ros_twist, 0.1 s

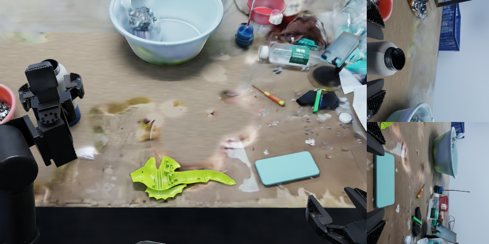R 375 -346 119, 94 23 -25, 23 -97 -2, 82. L 607 304 227, 90 33 -29, 34 -94 0, 64. Camera 1 7 863, 60 -3 -80, -1 -100 3

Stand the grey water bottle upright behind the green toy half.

right_twist: {linear: {x: 0.000, y: 0.000, z: 0.000}, angular: {x: 0.00, y: 0.00, z: 0.00}}
right_gripper: {position: 0.082}
left_twist: {linear: {x: 0.000, y: 0.000, z: 0.000}, angular: {x: 0.00, y: 0.00, z: 0.00}}
left_gripper: {position: 0.066}
